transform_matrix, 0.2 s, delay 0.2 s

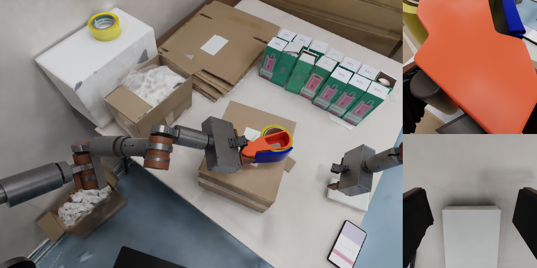R 548 -517 845, 3 21 -98, 99 -13 0, 58. L 478 -194 1008, 32 -75 -58, -92 -39 0, 51. Camera 133 -151 1678, 47 14 -87, 29 -96 1
right matrix: 0.125 0.992 0.027 0.548 0.970 -0.128 0.208 -0.517 0.210 0.000 -0.978 0.845; gripper: 0.058
left matrix: 0.229 -0.919 0.321 0.478 -0.532 -0.394 -0.749 -0.194 0.815 0.000 -0.579 1.008; gripper: 0.051

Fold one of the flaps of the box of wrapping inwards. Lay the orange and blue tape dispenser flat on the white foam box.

right matrix: 0.125 0.992 0.028 0.550 0.970 -0.128 0.207 -0.514 0.209 0.002 -0.978 0.839; gripper: 0.057
left matrix: 0.238 -0.913 0.333 0.479 -0.529 -0.409 -0.743 -0.187 0.814 0.001 -0.580 1.009; gripper: 0.011
